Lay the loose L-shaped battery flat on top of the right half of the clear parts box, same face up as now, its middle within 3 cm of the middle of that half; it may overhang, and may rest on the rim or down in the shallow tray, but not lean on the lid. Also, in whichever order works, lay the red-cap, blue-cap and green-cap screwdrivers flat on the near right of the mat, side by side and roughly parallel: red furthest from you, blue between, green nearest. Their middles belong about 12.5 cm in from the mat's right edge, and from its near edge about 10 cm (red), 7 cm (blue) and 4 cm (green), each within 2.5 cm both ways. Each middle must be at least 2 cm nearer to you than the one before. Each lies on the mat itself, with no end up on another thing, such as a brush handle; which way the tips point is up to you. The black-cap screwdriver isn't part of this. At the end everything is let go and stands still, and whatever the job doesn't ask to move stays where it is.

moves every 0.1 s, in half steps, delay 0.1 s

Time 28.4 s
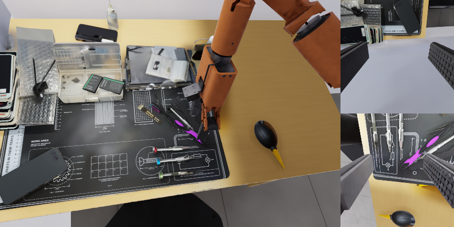C564 R541624297500596472488528595065e603563280 L427570284502600497510497401073e462551269

R514492502500500500505
hold
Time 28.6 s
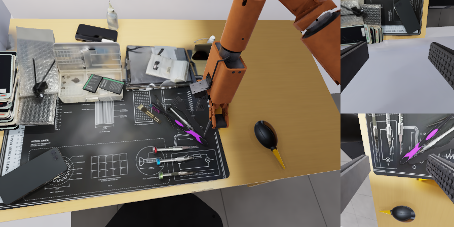C564 R544623298500596473489527596070e605564281 L427570284502600497510497401073e462551269

hold
hold
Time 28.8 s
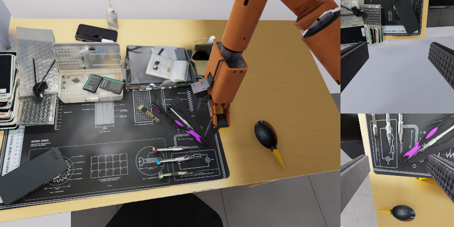C564 R544623298500596473489527596071e606564281 L427570284502600497510497401073e462551269

hold
hold
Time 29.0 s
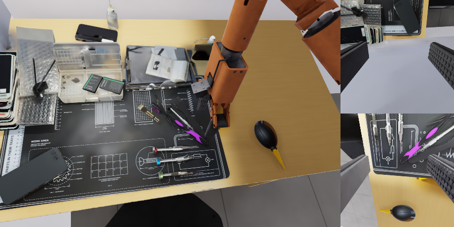C564 R544623298500596473489527596071e606564281 L427570284502600497510497401073e462551269

hold
hold
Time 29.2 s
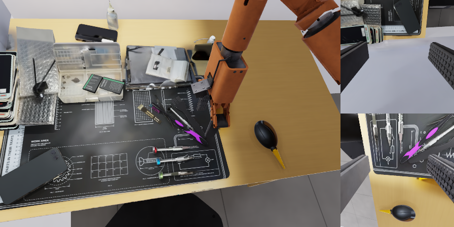C564 R544623298500596473489527596071e606564281 L427570284502600497510497401073e462551269

hold
hold
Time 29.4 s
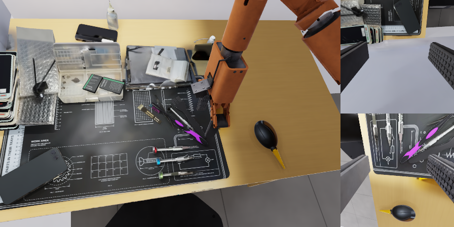C564 R544623298500596473489527596071e606564281 L427570284502600497510497401073e462551269

hold
hold
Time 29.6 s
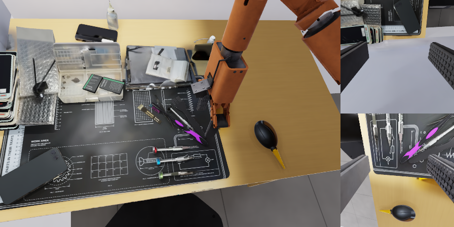C564 R544623298500596472489527595071e606564281 L427570284502600497510497401073e462551269

hold
hold
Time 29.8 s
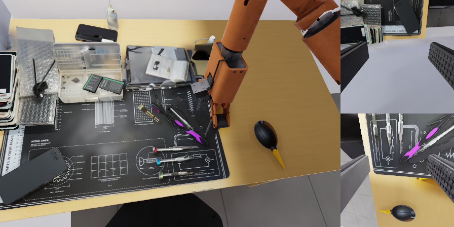C564 R544623298500596472489527595071e606564281 L427570284502600497510497401073e462551269

done
